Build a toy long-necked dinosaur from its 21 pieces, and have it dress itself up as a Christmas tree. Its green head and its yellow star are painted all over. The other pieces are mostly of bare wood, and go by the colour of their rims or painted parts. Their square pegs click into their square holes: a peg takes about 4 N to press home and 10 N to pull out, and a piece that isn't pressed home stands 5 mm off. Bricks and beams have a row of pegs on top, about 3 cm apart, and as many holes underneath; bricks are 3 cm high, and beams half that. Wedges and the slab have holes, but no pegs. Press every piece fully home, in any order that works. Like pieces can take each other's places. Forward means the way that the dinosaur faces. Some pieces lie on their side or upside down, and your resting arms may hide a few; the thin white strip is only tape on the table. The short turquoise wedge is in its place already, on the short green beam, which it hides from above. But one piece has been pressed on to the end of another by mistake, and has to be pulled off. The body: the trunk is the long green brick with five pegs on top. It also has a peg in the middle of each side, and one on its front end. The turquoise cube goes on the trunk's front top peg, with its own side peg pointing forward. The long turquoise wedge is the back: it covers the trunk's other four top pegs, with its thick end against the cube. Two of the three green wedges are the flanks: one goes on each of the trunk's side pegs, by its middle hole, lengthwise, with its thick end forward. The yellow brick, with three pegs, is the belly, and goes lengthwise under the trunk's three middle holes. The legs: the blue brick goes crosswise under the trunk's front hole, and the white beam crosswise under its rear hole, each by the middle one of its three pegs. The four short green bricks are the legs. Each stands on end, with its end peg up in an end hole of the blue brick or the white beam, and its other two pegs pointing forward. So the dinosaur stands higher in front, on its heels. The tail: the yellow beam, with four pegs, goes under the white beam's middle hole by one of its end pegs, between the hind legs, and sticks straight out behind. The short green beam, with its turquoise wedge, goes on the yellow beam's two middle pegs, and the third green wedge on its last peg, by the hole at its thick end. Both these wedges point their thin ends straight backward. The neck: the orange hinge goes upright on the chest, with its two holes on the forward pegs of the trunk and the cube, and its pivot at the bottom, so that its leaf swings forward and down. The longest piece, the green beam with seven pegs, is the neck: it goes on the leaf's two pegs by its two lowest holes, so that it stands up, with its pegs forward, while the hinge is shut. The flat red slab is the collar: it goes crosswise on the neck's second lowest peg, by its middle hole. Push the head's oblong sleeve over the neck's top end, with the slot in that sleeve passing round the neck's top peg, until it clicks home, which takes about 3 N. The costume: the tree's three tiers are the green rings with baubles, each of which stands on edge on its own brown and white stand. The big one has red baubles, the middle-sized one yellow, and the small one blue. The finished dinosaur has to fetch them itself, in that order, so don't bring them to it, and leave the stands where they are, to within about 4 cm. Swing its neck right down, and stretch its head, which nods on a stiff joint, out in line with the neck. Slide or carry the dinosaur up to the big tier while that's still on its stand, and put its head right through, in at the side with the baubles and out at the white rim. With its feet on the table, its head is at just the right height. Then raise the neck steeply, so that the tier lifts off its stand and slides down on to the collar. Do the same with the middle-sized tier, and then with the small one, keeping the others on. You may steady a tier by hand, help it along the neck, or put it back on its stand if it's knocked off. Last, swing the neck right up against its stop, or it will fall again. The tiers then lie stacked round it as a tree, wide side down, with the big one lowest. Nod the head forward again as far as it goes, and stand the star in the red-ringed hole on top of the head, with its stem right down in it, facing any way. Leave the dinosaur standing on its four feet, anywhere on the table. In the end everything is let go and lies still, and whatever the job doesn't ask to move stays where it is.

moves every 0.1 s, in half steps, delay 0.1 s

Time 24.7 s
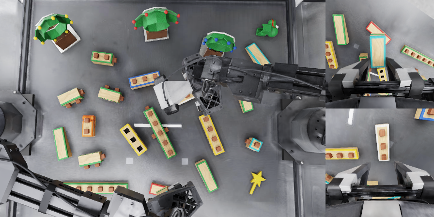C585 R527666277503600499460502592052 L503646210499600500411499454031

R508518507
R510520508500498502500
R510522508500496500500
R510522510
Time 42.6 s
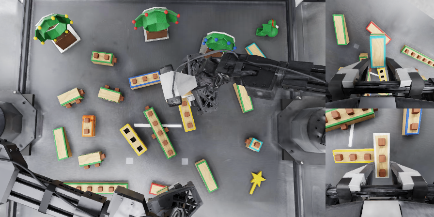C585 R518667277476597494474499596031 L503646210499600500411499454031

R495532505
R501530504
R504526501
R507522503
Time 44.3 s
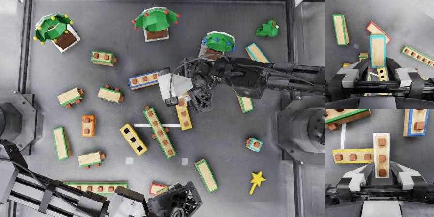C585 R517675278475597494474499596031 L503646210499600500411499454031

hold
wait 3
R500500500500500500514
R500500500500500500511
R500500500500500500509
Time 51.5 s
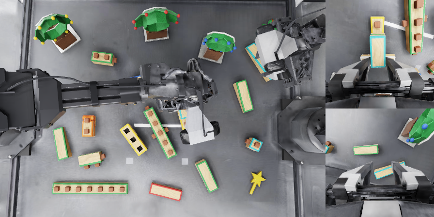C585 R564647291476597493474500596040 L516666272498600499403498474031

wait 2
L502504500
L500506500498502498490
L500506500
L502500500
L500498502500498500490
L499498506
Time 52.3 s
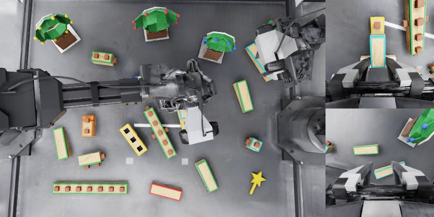C585 R564647291476597493474500596040 L516667272499600499403498475031

L497500503
L493500506500498502490
L494496499
L494498499498498502490
L497498497
L501500496498498498490
L502498500
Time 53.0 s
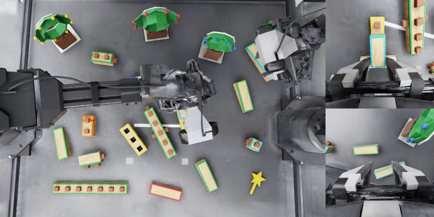C585 R564647291476597493474500596040 L516667272498600499403498475031

L498502500500498500490
L498506500
L496516499500500502490
L498514498
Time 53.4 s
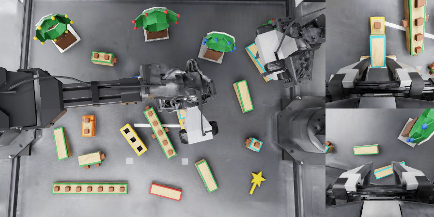C585 R564647291476597493474500596040 L516668272498600499403498475031

L494524501499498504490
L494528501
L490534500499498506490
L490536500499500506490
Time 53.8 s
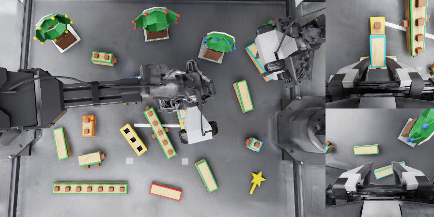C585 R564647291476597493474500596040 L516669272498600499403498475031

L486542501500500508490
L484546500500500510490
L500500500500500500490
L500500500
L498504498
L496504501
L496502501
L494500501
L496498501
L496498501
L496494501
L498492498
L498492500
L498492500
L502492500
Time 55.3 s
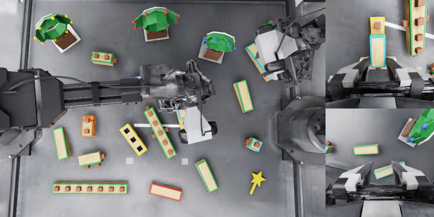C585 R564647291476597493474500596040 L515669272497600499403497475031

L502492500
L502492500
L502492500
L502492502
L504494501
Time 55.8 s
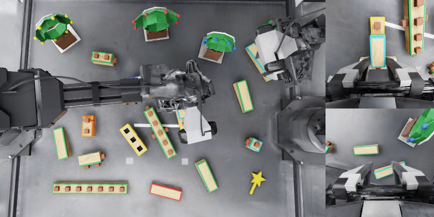C585 R564647291476597493474500596040 L515669272497600499403496475031

L504494499
L502494502
L502496502
L504494499
L502496500
hold
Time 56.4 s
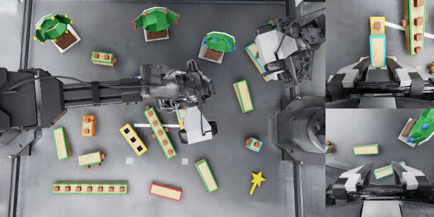C585 R564647291476597493474500596040 L515668272497600499403497475031

L502496498
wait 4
R499506494500516502515 L500500500500500500522
R500512490500530502515 L500498500500500500522
R500516482500538500509 L500498502500500498518
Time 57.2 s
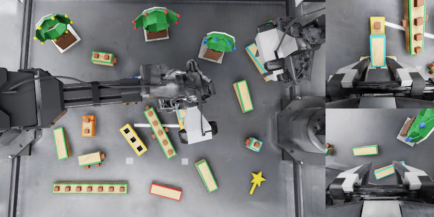C585 R564647291475597496480499598050 L515668272497600499403497475041

R501520477500540498500
R501522477500540498500 L500474500
R504522479500540498500 L500448500
R502520481500540500500 L494430499
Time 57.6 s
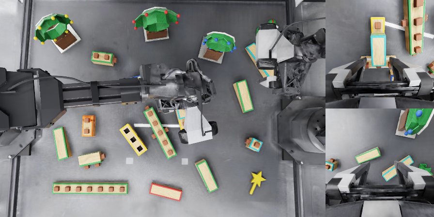C585 R563650289474597503511500599055 L515665272497600499403497475051

R502522481500540498500 L489424498
R504520483500534498500 L466434495
R502520483502530498500 L447444493
R505518485502526498500 L439458493
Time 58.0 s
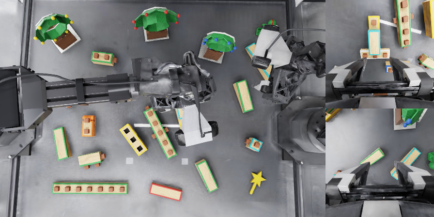C585 R563652287476597509535500594055 L510653271498600499403498475051

R501516485502524498500 L433474492
R503516487502524498500 L425480492
R505518487500524498500 L424484490
R505518485500528498500 L451494492
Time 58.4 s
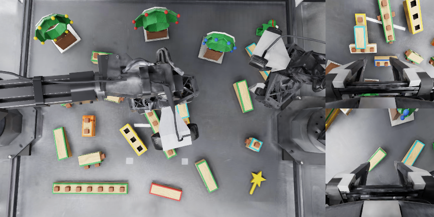C585 R563654285477597512549500587055 L500647270499600499403499475051

R505520485502536498500 L477506497
R504522483502538498500 L491514498
R504522481502536498500 L493516497
R504522483501536496500 L494516499
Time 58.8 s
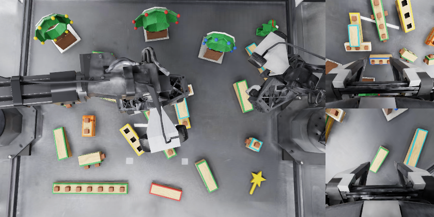C585 R564656283481597517571502570055 L496645269500600499403499475051

R504524483499538496500 L494516499
R507528484499538494500 L496512499
R507530484501538494500 L498508500
R507532486503534493500 L498506500
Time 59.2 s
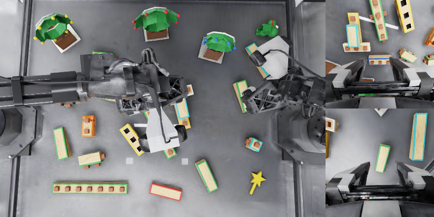C585 R564659280486597520588503548055 L496646269499600499403498475051

R508534488503530493500 L500506500
R507536494503518493500 L498506502
R506534501501508496500 L500506500
R505530503 L500504500
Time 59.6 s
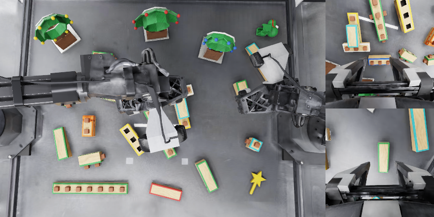C585 R564664279490597522594502534055 L496646269499600499403498475051

R507528505501502496500
R507526505
R509528504503504495500
R509526504503502495500
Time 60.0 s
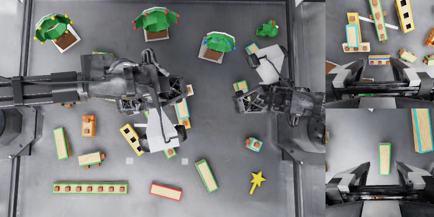C585 R563666279490597522594502533055 L496647269498600499403498475051

R511522502
R509516502
R510512500
R510510500
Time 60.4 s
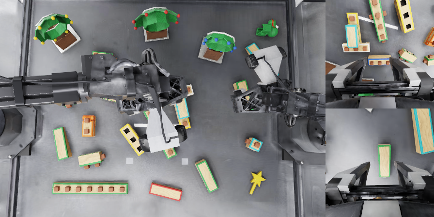C585 R563668280491597523595502532055 L496647269498600499403498475051

R510510500
R510510500
R506506501
R504504499
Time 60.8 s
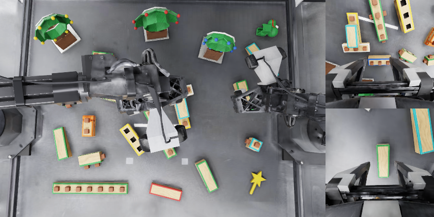C585 R564669280492597523595500532055 L496647269498600499403498475051

hold
hold
hold
hold
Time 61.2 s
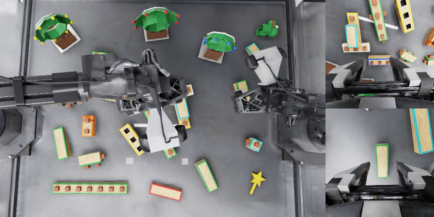C585 R564670280492597523595500532055 L496647269498600499403498475051

hold
R498506502
R499512504
R499516504
R497516507
R500518508
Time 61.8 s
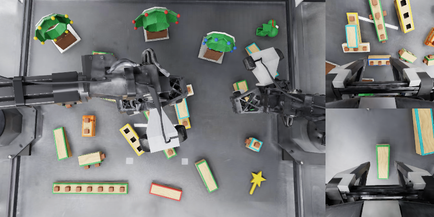C585 R564672280492597523594500533055 L496647269498600499403498475051

R500518510
R502512508
R502510508
R502512508
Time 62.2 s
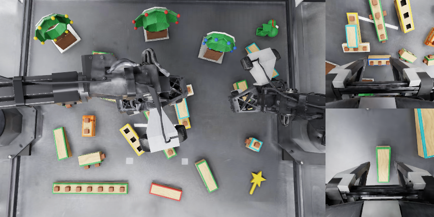C585 R563674281492597523594500533055 L496647269498600499403498475051

R503512505
R504512507
R502514508
R502510508
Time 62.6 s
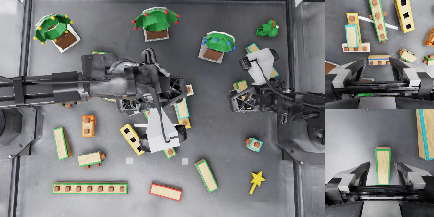C585 R563677282492597523594500533055 L496647269498600499403498475051

R503506505
R503502503
R503500503
R503500503
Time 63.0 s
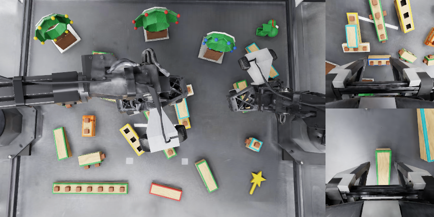C585 R563677282492597523594500533055 L496647269498600499403498475051

hold
hold
R500500502500500500460
R502500500500500500460
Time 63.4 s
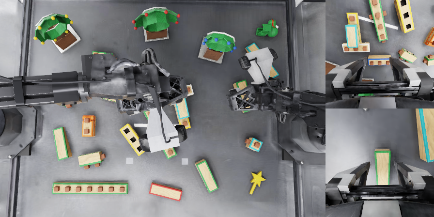C585 R564677282492597523595500532043 L496647269498600499403498475051

R500500500500500500460
R500500500500500500470
R500500500500500500470
R500500498500500500470
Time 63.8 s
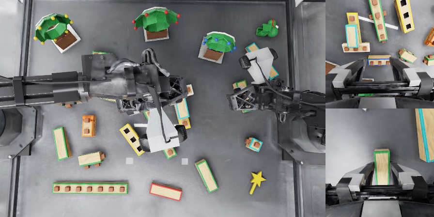C585 R564677282493597523595500532031 L496647269498600499403498475051

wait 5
R500478500 L471496496
R502456500 L441492492
R494448501 L435488492
R474450495 L426484491
R459452489501500504490 L420488489
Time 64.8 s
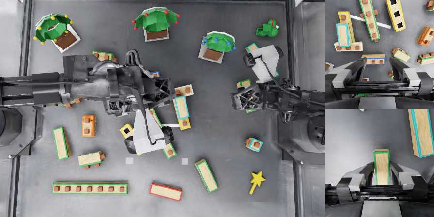C585 R565672282495597523595498531031 L488646268498600499403498475051

R454456486 L426490491
R441462474 L428492491
R431468466501502504490 L428494491
R425470455 L424494490
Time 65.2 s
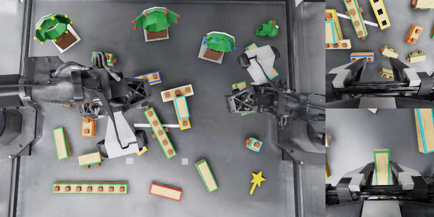C585 R557666278495597523596498529031 L474643267499600499403498475051

R426476451 L426494490
R427482446501500504490 L424496490
R426484444 L424498490
R446488461 L445502494
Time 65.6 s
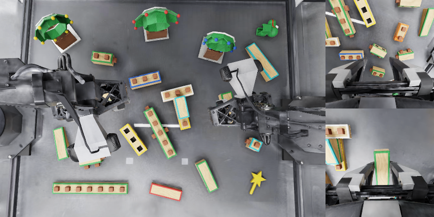C585 R546664269495597523596499527031 L462641265499600499403499475051

R441486466501500504490 L471506496
R431482466 L485512499
R421482458 L490512500
R440484468 L492510500
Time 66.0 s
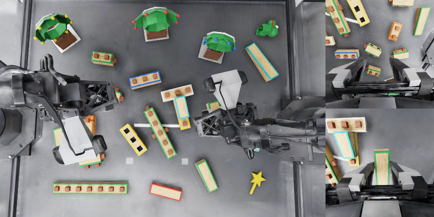C585 R537663264495597523596499526031 L460640265500600499403500475051

R441488464499500504490 L492510500
R438492460 L494508499
R439492456499502504490 L496506499
R449498462
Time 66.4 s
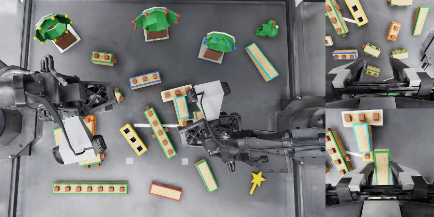C585 R527663257495597523597499525031 L459641265498600499403498475051

R454500469
R461502474
R473496481
R482500492
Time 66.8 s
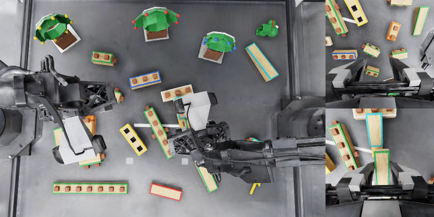C585 R523665253496597523597498525031 L459642265498600499403498475051

R485502495
R485504499
R487506497
R489508498
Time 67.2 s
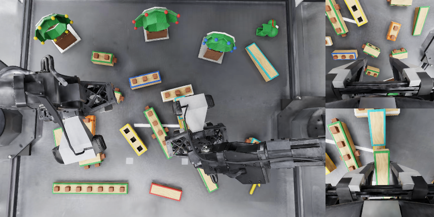C585 R522668252495597523597499524031 L459642265498600499403498475051

R492508500
R494506501
R494500501
R496496501
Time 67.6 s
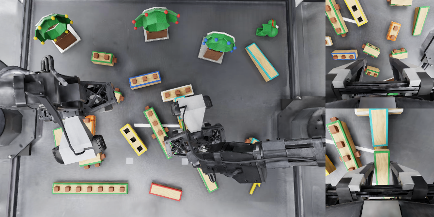C585 R521670252495597523597499525031 L459642265498600499403498475051

R496494501
R496494501
R498494500
R496494499
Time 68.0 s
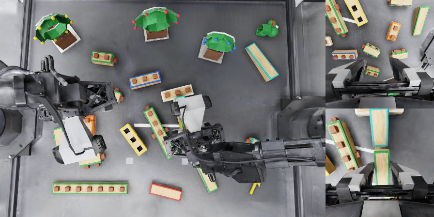C585 R521670252495597523597499525031 L459642265498600499403498475051

R498496500
R498494498
R498496500
R498494498
R498494498
R500496500
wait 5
R497502505
R494504510502500502490
R496504511
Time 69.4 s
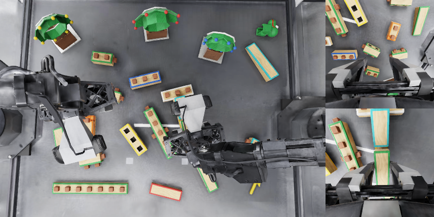C585 R520669252493597523597501526031 L459642265498600499403498475051

R497506507
R499510506
R501510506
R503510505
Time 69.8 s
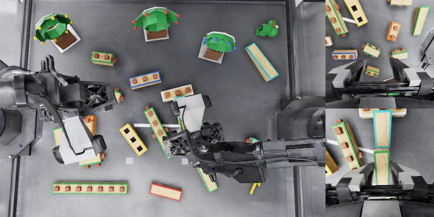C585 R519669253492597524597502526031 L459642265498600499403498475051

R503508505
R503508505
R502508508
R501506504
R502506502
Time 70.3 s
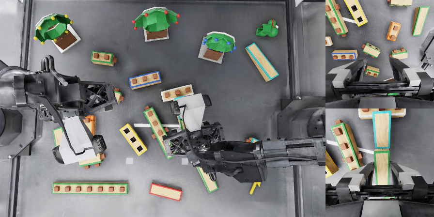C585 R520669253492597524597501526031 L459642265498600499403498475051

R500506502
hold
hold
hold
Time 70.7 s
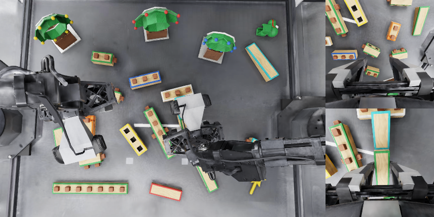C585 R520670254493597524597501525031 L459642265498600499403498475051

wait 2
R502504498497500497490
R505510495494500493490
R501508496495500495490
R502506498
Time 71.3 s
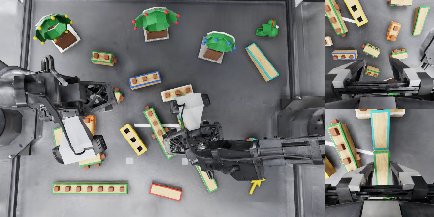C585 R521672253495597522597499525031 L459642265498600499403498475051

R499500496
R500498498
R502500502500500498490
R500500502
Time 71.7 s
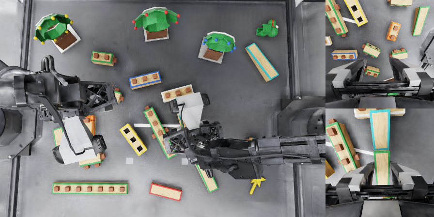C585 R521672253496597522597499525031 L459642265498600499403498475051

R497498505502500500490
R494498501500500502490
R494502499
R495500497498500502490
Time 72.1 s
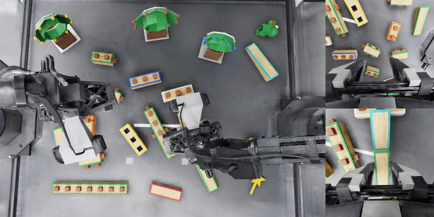C585 R521672253496597522597498525031 L459642265498600499403498475051

R496500493497500503490
R499498496498500500490
R502500500
R504504499
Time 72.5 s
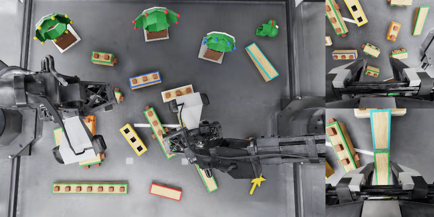C585 R520672253496598522597499525031 L459642265498600499403498475051

R502512498
R504512499
R506514499500500498490
R508518498
R508522498499502496490
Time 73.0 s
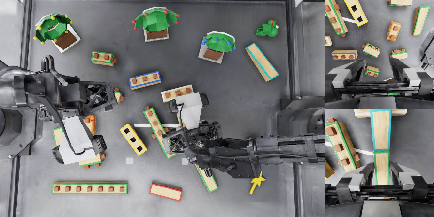C585 R520673253495598521597499525031 L459642265498600499403498475051

R512520497
R500500500500500500490
hold
R500500500
R502498500
hold
R500494500
R498492500
R498494498
